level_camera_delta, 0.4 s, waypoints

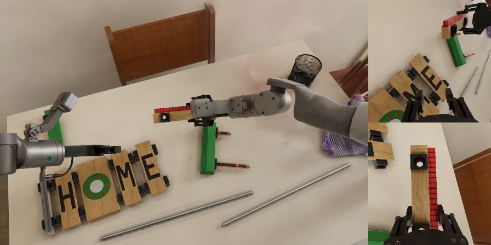R 22 695 466, -73 61 31, -11 -55 83, 41. L -188 659 329, 63 68 39, 78 -55 -31, 40. Camera 811, 0 85 53, 100 0 0

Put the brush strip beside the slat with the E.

R463484463522454494459 L543481536497522482501
